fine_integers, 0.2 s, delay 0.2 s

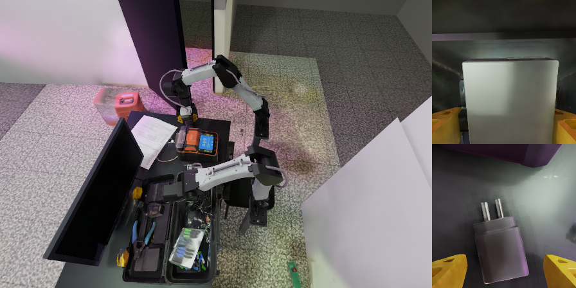R 411 -162 39, -14 44 -89, 95 30 0, 59. L 287 247 101, 10 -34 -93, -99 -13 -5, 59. Camera 154 534 985, 7 -51 -86, -99 -14 0
41125,-16214,3854,-16198,-21981,-3893,5879,28672,24684,10073,21828,-19258,4486,5921

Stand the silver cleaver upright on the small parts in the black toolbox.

40336,-15575,2491,-16420,-21734,-3847,5812,27566,24608,7701,21660,-18917,3936,1802
